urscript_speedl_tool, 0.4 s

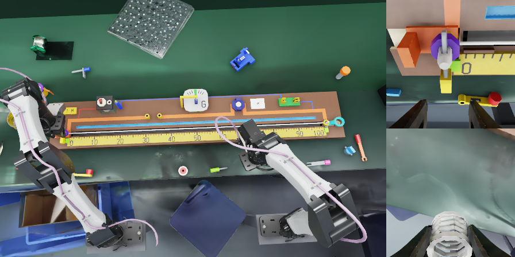R 211 1011 160, 1 100 -2, 93 0 37, 30. L -496 982 252, 2 96 -28, 100 -1 3, 33. Camera 1084, 0 96 27, 100 0 0

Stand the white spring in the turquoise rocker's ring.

speedl(in_tool([0.000, 0.152, -0.064, 0.00, 0.02, -0.30]), a=5) # right
rq_move(255) # right
speedl(in_tool([0.000, 0.000, 0.000, 0.00, 0.00, 0.00]), a=5) # left
rq_move(161) # left
